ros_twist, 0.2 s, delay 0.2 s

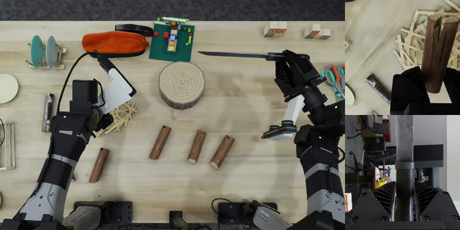R 445 -276 273, 86 50 -1, 2 -2 100, 29. L 346 260 84, 35 13 -93, -69 -63 -35, 36. Camera 177 10 870, 19 0 -98, 1 -100 0

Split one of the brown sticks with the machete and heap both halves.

right_twist: {linear: {x: 0.000, y: 0.000, z: 0.000}, angular: {x: 0.00, y: 0.00, z: 0.00}}
right_gripper: {position: 0.000}
left_twist: {linear: {x: -0.008, y: 0.009, z: -0.034}, angular: {x: 0.00, y: 0.05, z: -0.03}}
left_gripper: {position: 0.000}
